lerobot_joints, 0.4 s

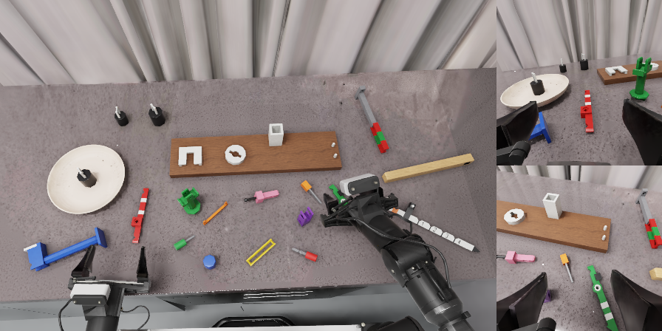R joints 20 55 -39 -6 26 7, 289 -207 134, 76 20 -61, 26 -96 1, 72. L joints -1 -2 3 4 9 2, 187 290 84, 99 -2 -12, -4 -99 -12, 100. Camera 2 9 852, 45 -1 -89, -3 -100 0
{"right_j1.pos": 20.5, "right_j2.pos": 55.1, "right_j3.pos": -39.3, "right_j4.pos": -5.9, "right_j5.pos": 25.6, "right_j6.pos": 7.4, "right_grip.pos": 72, "left_j1.pos": -0.8, "left_j2.pos": -2.3, "left_j3.pos": 3.1, "left_j4.pos": 4.1, "left_j5.pos": 9.5, "left_j6.pos": 2.0, "left_grip.pos": 100}

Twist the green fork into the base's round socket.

{"right_j1.pos": 29.7, "right_j2.pos": 64.1, "right_j3.pos": -48.1, "right_j4.pos": -11.5, "right_j5.pos": 27.7, "right_j6.pos": 14.7, "right_grip.pos": 72, "left_j1.pos": -0.8, "left_j2.pos": -2.3, "left_j3.pos": 3.1, "left_j4.pos": 4.1, "left_j5.pos": 9.5, "left_j6.pos": 2.0, "left_grip.pos": 100}
